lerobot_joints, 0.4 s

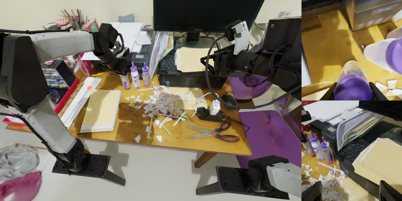R joints 17 60 51 -13 -22 -8, 320 -149 284, 71 60 -36, 64 -77 -1, 63. L joints -12 101 78 -43 3 4, 409 216 124, 39 -14 -91, -29 -96 2, 32. Camera -83 0 562, 59 10 -80, 10 -99 -5
{"right_j1.pos": 16.6, "right_j2.pos": 60.4, "right_j3.pos": 50.8, "right_j4.pos": -13.3, "right_j5.pos": -22.0, "right_j6.pos": -8.1, "right_grip.pos": 64, "left_j1.pos": -11.8, "left_j2.pos": 101.4, "left_j3.pos": 78.4, "left_j4.pos": -42.7, "left_j5.pos": 3.0, "left_j6.pos": 4.5, "left_grip.pos": 32}

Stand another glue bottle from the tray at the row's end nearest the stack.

{"right_j1.pos": 16.6, "right_j2.pos": 60.4, "right_j3.pos": 50.8, "right_j4.pos": -13.3, "right_j5.pos": -22.0, "right_j6.pos": -8.1, "right_grip.pos": 65, "left_j1.pos": -12.8, "left_j2.pos": 102.8, "left_j3.pos": 76.9, "left_j4.pos": -39.3, "left_j5.pos": 1.2, "left_j6.pos": 2.2, "left_grip.pos": 0}
